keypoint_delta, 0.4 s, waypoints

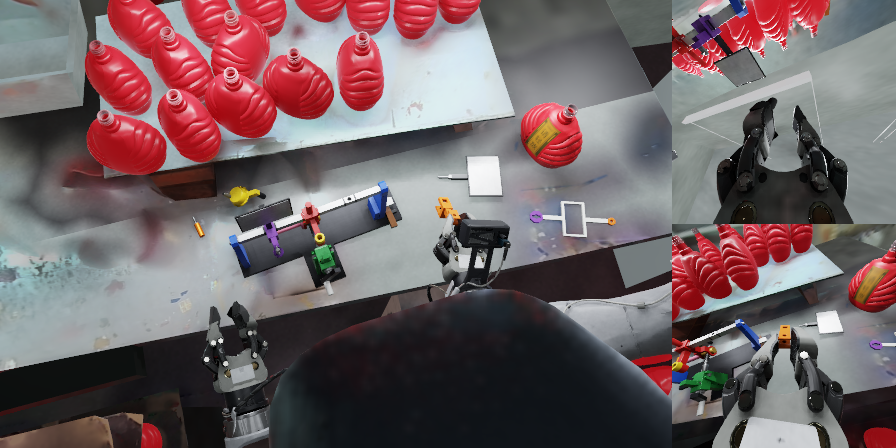R 204 876 302, -8 24 97, 98 21 3, 16. L -167 807 133, -26 -14 96, -89 -35 -29, 20. Camera 1042, 0 95 32, 100 0 0

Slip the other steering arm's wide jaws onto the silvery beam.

R411560469468420491435407501 L500500500496499499504502501
